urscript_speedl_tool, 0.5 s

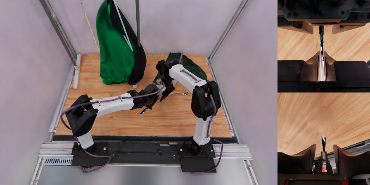R 119 761 417, -7 100 -6, 70 0 -72, 50. L 73 761 374, 45 76 47, 69 3 -72, 10. Camera 859, -1 86 51, 100 1 0

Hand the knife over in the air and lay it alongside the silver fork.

speedl(in_tool([-0.002, 0.000, 0.009, 0.00, -0.04, 0.02]), a=5) # right
rq_move(106) # right
speedl(in_tool([-0.006, 0.000, 0.004, -0.01, -0.02, 0.02]), a=5) # left
rq_move(255) # left
